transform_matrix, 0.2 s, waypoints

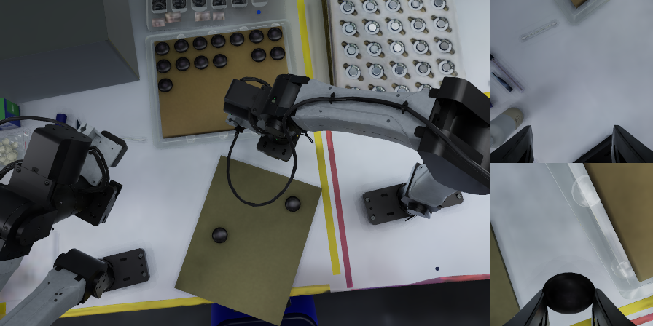R 179 -95 55, -2 -2 -100, 80 -60 0, 32. L 151 233 205, 25 -11 -96, -66 -75 -9, 55. Camera 11 -6 870, 17 -1 -99, -24 -97 -3
right matrix: 0.595 0.804 -0.018 0.179 0.804 -0.595 -0.016 -0.095 -0.023 -0.005 -1.000 0.055; gripper: 0.032
left matrix: 0.708 -0.658 0.255 0.151 -0.656 -0.747 -0.108 0.233 0.261 -0.091 -0.961 0.205; gripper: 0.055

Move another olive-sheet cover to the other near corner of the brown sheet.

right matrix: 0.705 0.709 -0.008 0.219 0.709 -0.706 -0.005 -0.107 -0.009 -0.002 -1.000 0.058; gripper: 0.021
left matrix: 0.662 -0.712 0.232 0.130 -0.714 -0.694 -0.092 0.211 0.227 -0.105 -0.968 0.184
